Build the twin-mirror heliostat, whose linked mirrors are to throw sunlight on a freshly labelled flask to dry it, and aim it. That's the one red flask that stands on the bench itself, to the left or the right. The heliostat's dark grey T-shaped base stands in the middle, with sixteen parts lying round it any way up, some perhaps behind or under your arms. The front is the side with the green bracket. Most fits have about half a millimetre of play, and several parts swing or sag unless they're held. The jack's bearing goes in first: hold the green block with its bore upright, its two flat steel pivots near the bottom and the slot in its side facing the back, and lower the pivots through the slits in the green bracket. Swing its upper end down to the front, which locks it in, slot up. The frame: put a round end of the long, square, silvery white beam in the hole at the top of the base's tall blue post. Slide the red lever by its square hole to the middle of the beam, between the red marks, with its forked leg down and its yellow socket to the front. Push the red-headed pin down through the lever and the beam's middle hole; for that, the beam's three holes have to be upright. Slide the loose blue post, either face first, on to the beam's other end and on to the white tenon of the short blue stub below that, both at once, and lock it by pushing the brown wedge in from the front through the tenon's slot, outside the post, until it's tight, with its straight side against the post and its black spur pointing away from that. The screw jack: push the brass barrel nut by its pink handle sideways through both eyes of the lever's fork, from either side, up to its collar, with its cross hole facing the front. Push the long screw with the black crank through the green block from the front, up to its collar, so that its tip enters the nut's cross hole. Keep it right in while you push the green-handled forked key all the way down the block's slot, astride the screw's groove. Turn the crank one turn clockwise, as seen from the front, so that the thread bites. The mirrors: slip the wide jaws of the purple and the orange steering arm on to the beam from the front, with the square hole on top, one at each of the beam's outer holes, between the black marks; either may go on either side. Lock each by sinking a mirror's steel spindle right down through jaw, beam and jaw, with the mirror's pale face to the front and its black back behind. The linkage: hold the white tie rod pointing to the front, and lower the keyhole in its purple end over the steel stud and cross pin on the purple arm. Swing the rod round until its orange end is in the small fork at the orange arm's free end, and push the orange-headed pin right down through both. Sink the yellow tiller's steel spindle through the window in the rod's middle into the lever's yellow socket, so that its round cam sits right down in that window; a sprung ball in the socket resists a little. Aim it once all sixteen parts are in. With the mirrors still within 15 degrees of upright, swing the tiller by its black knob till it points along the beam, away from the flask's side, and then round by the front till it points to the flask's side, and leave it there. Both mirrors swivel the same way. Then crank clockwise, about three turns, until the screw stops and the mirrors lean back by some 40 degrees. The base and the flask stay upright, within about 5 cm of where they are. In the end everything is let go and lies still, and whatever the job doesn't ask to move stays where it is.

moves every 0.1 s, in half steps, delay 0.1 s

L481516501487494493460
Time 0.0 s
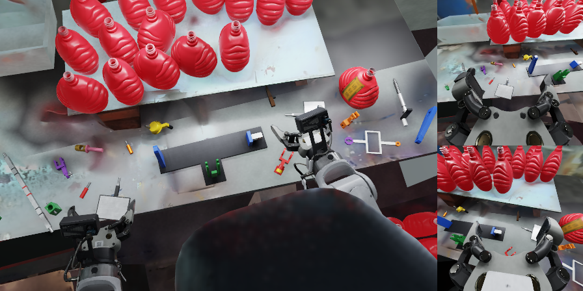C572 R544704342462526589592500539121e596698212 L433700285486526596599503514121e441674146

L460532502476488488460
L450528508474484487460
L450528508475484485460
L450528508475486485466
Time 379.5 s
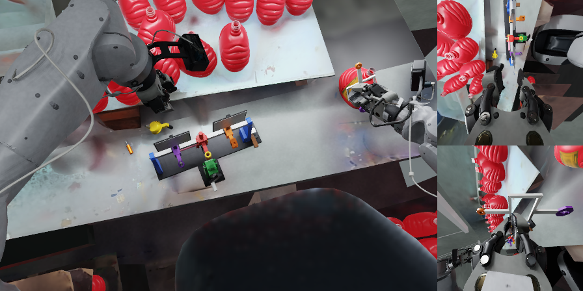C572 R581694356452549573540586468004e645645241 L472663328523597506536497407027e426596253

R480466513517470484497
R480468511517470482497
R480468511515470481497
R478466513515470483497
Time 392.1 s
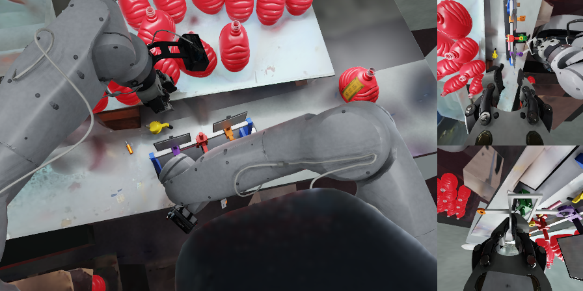C572 R495723301516596522423498564004e546614292 L472663328523597506536497407027e426596253

R507502512501488498497
R507500514501484498497
R509500515500484500497
R509502515500484500497
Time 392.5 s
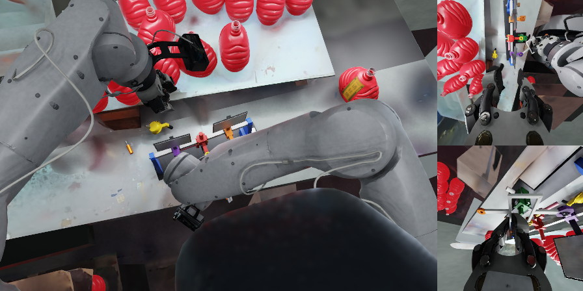C572 R496723304514596524416498555004e548613293 L472663328523597506536497407027e426596253

R507502512500488500497
R505502512500488500497
R507500514501486498497
R508500517501484498497
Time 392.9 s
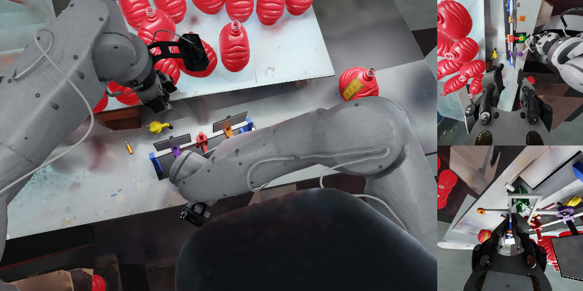C572 R497723306512596526411498546004e550613294 L472663328523597506536497407027e426596253

R506502516500484500497
R507502512500488500497e501488496
R505502512501488498497e497486495
R504500516502484499497
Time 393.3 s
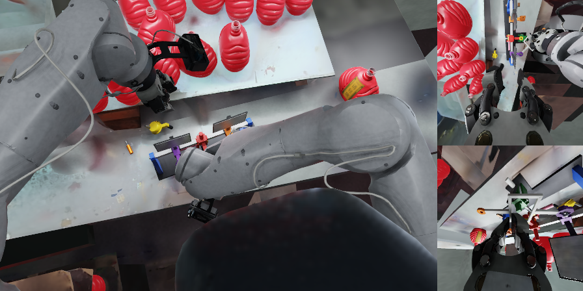C572 R498723309509596526407499536004e552612294 L472663328523597506536497407027e426596253

R502500515500484500497
R504502516500486500497
R503502511501488498497e494486492
R503502511501488498497e490482491
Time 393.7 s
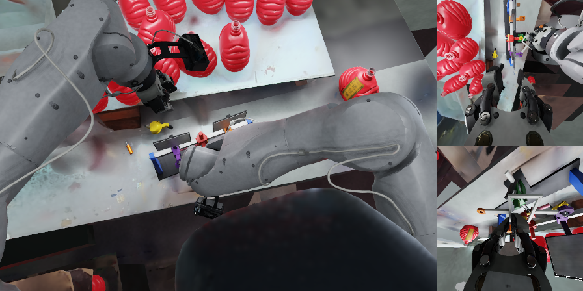C572 R498723312506596528403499526004e553611294 L472663328523597506536497407027e426596253

R502500517502484499497
R504500518501484498497
R504502516500484500497e496484493
R503502511500488500497e487480488
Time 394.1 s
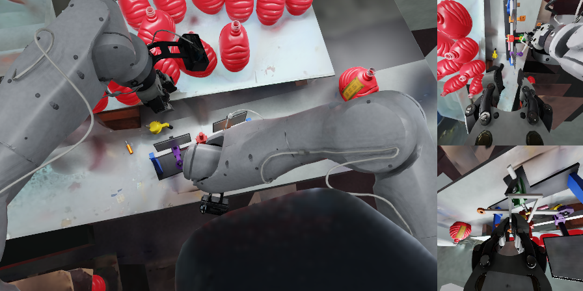C572 R498723314503596529401499515004e553609294 L472663328523597506536497407027e426596253

R503498513502488499497
R498500514501484498497
R498502516501484498497
R501502511501490498497e485484488
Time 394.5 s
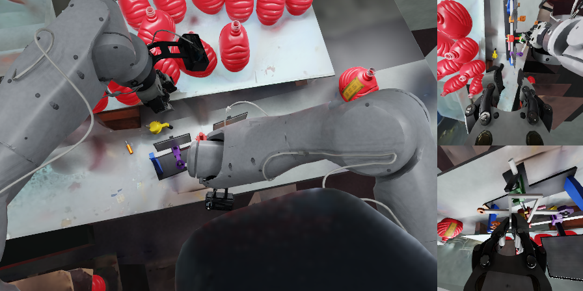C572 R497723317501596529400499504004e552606292 L472663328523597506536497407027e426596253

R501502511500490500497e481480485
R500498516502484499497
R500500516501484498497
R499502510500490500497
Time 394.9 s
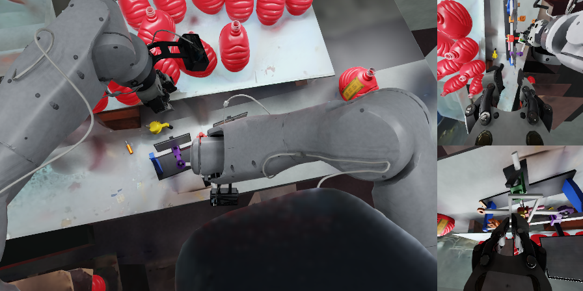C572 R497723319498596529400500495004e550604291 L472663328523597506536497407027e426596253

R497502512500490500497
R498500514501486498497e491492494
R498500516501484498497e491492494
R499500512502488499497
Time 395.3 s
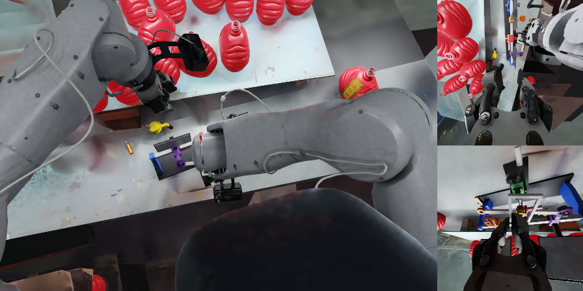C572 R496723321496596529401500486004e550603290 L472663328523597506536497407027e426596253

R500500506
hold
hold
hold
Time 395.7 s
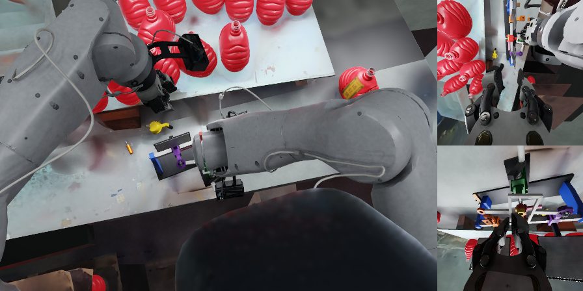C572 R496723323495595529402500483004e549603290 L472663328523597506536497407027e426596253

R498502506500492500497
R495500511500486500497
R497500510501490498497
R498500508501492498497
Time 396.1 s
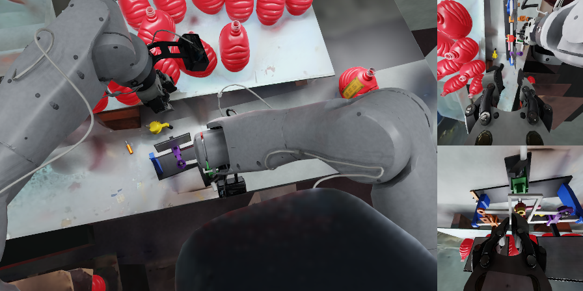C572 R496723324494595529403501477004e549603290 L472663328523597506536497407027e426596253

R496500509500488500497
R496500509500488500497
R496500509500490500497
R494500509500490500497e507506506
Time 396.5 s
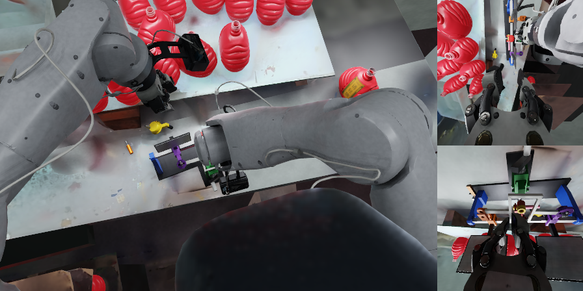C572 R495723325492595529405501469004e549603289 L472663328523597506536497407027e426596253

R496500509500490500497e507506506
R497502503
hold
hold
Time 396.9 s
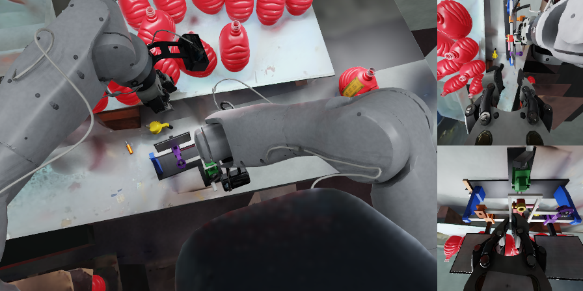C572 R494722327490595528407501464004e549603290 L472663328523597506536497407027e426596253

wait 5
R500500500500500500514
R500500500500500500514
R500500500500500500511
hold
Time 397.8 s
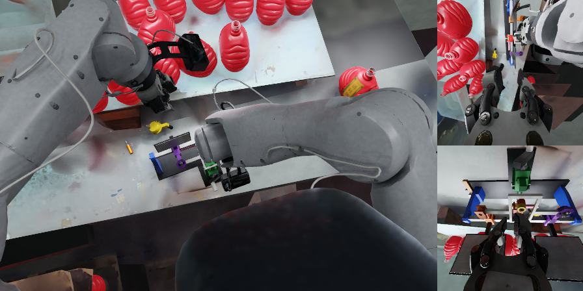C572 R494723327490595528407501464015e550603290 L472663328523597506536497407027e426596253

hold
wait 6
R502474492
R506450485
R518438478 L484514481501510502500
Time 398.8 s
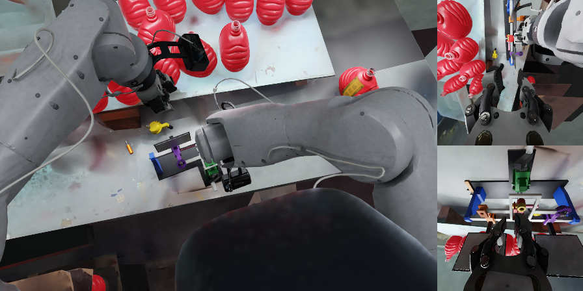C572 R495720326490596528407501464016e551601289 L472663328523597506536497407027e425596253

R532442471 L470528465502518507500
R532454473 L470528465502516507500
R540462473 L472532464502518507500
R553466473 L465538460502522507500
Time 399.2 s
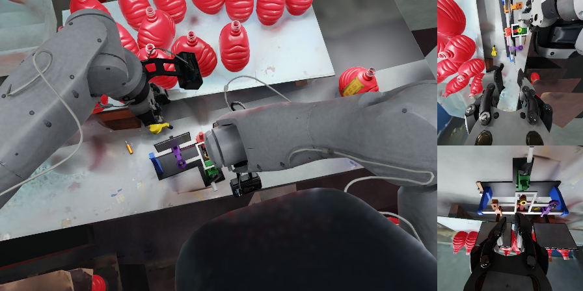C572 R500711320490596528407501464016e557591286 L467668323520598506525500403027e420597250

R560468470 L462542455502524507500
R567476482 L463546459502524507500
R571482490 L468546463502524507500
R573486497 L468546465502522509500
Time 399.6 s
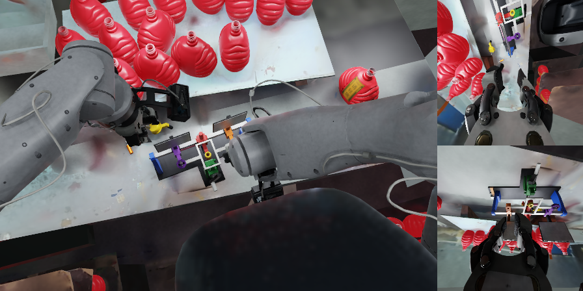C572 R512706316490596528407501464016e567584283 L459677315515599505508504400027e412600245

R575488499 L469546469502524509500e465542483
R576492503 L472546472502524507500e467546483
R576492503e563490488 L474548474503524505500
R574500511e560496491 L475550479502524507500
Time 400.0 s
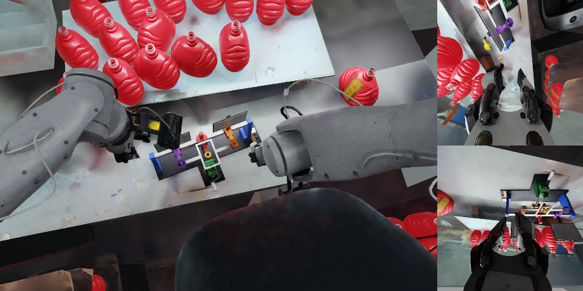C572 R527704316490595528407501463016e578581280 L453686310510599506491507401027e406606242

R572506519 L461548482503524513500
R571508521 L467548483501524511500
R564516531 L470552488502524509500
R556524540 L470552494501522511500
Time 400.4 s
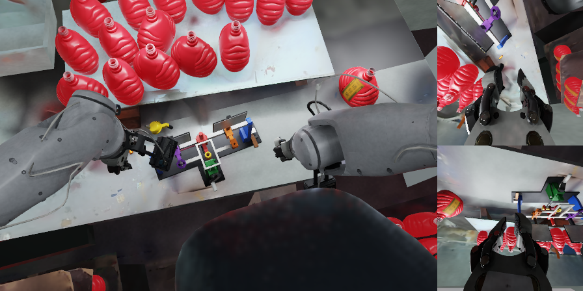C572 R541705320490595528407501463016e587581279 L447696307505600507472508404027e407602240

R552528545 L475556491500522508500e498516508
R533520525 L476560498502526509500
R513508507 L474566505503528511500
L480556505502520507500
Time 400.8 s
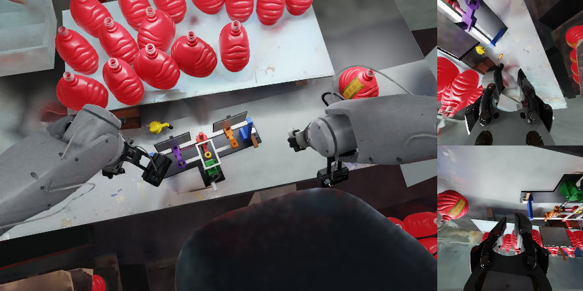C572 R549709326490595528407501464016e590583281 L441707307499600509454508411027e407606242

L485554510502520507500e524500525
L480560520502524509500e536496536
L475554516501522511500
L478556521502520509500
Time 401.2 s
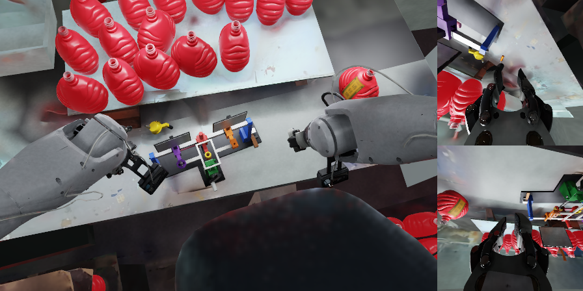C572 R549709326490595528407501464016e590583281 L437718310495599512440507420027e411608247

L483562526502524509500e539518539
L482564528502524509500e545518541
L481560532501522511500
L485562535503522511500
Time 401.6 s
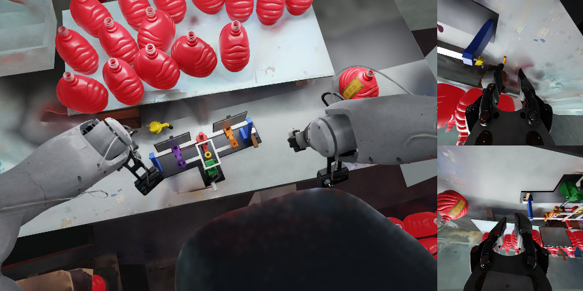C572 R549709326490595528407501464016e590583281 L434730317492598516427505432027e417613254

L489558534504520509500
L491542520500512506500
L492534521501510504500
L494532523501512504500
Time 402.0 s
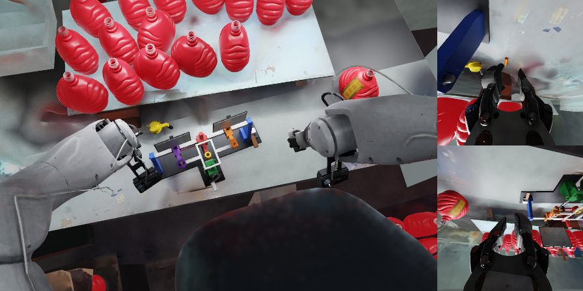C572 R549709326490595528407501464016e590583281 L432740323489598519419502441027e423620259

L495530519501510504500
L496524515501508504500
L497520512499506502500
L497516510499506502500
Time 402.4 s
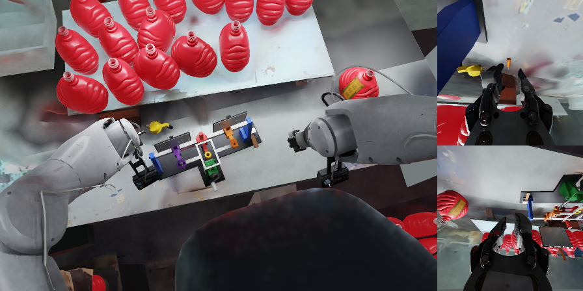C572 R549709326490595528407501464016e590583281 L431745327488597520415501447027e427625261

L496514509501506502500
L498514508
L498514508499504502500
L497512510499506502500
